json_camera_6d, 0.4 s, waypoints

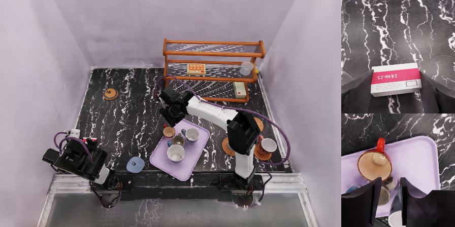R 12 46 951, -27 27 92, 73 -57 38, 25. L -426 141 976, 14 -61 78, 99 11 -9, 68. Camera 942, -3 -52 -85
{"right": {"position": [0.012, 0.046, 0.951], "rotation": [-0.631, -0.774, 0.043, 0.728, -0.572, 0.379], "gripper": 0.025}, "left": {"position": [-0.426, 0.141, 0.976], "rotation": [0.032, -0.784, -0.619, 0.989, 0.114, -0.093], "gripper": 0.068}}

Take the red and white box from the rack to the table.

{"right": {"position": [0.007, 0.053, 0.953], "rotation": [-0.641, -0.767, 0.035, 0.715, -0.580, 0.391], "gripper": 0.026}, "left": {"position": [-0.429, 0.133, 0.972], "rotation": [0.018, -0.756, -0.654, 0.983, 0.132, -0.126], "gripper": 0.028}}
